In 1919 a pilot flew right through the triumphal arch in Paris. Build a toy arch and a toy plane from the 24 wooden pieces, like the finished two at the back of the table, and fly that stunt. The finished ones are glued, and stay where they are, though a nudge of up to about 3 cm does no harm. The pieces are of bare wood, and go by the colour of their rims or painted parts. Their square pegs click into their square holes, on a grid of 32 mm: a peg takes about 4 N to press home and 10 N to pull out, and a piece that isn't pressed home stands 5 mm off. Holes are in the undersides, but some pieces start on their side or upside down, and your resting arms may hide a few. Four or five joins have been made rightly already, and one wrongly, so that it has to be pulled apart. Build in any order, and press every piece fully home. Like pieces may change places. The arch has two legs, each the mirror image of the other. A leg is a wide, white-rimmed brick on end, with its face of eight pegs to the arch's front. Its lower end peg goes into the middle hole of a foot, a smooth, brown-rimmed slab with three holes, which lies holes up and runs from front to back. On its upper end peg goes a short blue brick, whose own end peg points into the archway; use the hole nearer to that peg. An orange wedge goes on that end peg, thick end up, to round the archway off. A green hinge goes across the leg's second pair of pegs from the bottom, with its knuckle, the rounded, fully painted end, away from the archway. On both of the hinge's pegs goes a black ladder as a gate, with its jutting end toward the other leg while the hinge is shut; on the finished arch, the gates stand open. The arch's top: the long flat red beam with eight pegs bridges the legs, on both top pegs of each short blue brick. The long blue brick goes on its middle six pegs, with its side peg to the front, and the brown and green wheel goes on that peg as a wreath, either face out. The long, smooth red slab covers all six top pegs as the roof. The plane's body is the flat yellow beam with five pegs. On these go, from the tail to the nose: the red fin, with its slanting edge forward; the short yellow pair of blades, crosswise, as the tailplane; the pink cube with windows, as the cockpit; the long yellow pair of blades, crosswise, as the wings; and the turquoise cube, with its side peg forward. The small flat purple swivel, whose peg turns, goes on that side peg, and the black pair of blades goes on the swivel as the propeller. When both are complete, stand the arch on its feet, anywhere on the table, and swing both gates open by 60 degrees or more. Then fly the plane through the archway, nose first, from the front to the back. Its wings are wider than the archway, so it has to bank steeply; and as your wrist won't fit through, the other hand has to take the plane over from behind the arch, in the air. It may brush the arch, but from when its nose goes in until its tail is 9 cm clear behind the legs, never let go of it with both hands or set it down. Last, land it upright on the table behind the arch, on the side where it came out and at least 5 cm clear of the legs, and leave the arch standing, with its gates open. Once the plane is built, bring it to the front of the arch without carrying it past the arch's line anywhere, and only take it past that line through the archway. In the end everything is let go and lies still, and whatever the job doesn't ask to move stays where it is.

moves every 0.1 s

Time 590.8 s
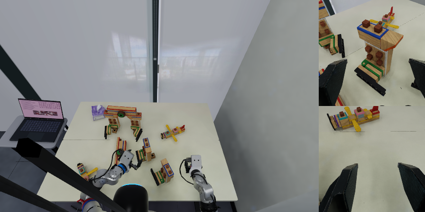C547 R551713346497552585600502502049e557705270 L473701350547538579583509446079e420705300

L475503519494486499500
L475506519493485498500
L472511520491483498500
L478509516493487498500
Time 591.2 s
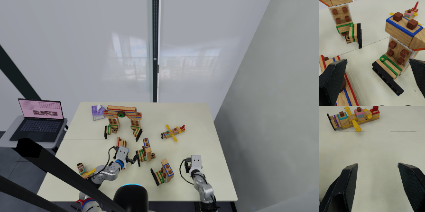C547 R551713346497552585600502502049e557705270 L464704356533545583592504461079e420704299

L477514515491486499500
L473518516490484500500
L478516513491487499500
L479518511491487499500
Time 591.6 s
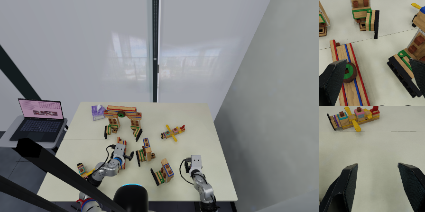C547 R551713346497552585600502502049e557705270 L457710360521553582597501475079e420704299

L477523511490486500500
L479521510491488500500
L479524509491488500500
L478527509491487501500
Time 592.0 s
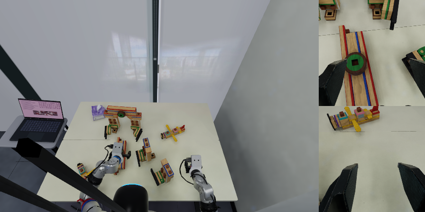C547 R551713346497552585600502502049e557705270 L450718363510562578599499488079e420706299

L479528508491487501500e509510501
L482525507493489501500e510511500
L485521505495491501500
L485516505497493501500
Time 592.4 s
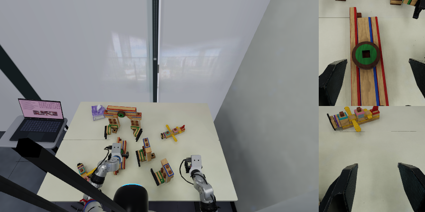C547 R551713346497552585600502502049e557705270 L446727364501568573600500499079e423709299

L490513504498495501500
L492510504498496501500
L494509503498496500500
L495508503499497500500
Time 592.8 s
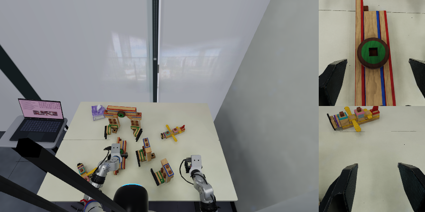C547 R551713346497552585600502502049e557705270 L443732365496571571600501504079e423710299

L496507503499497500500
L495507503
L495507503499498500500
L496504502
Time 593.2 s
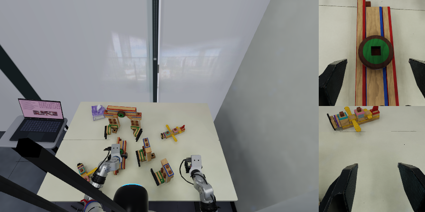C547 R551713346497552585600502502049e557705270 L442735365495572570600501506079e424710298

L497501502
L498499501
L498499501
L499498501
L499498501
L499498501
L500498501
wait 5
L499509505
L499516508501499501500
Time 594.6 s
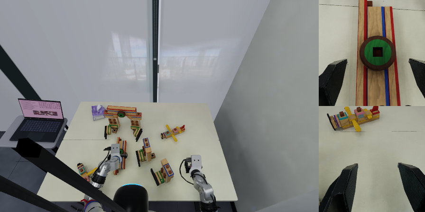C547 R551713346497552585600502502049e557705270 L441736366495572570600500507079e424710299

L499519509
L500517508
L499516505
L500514504
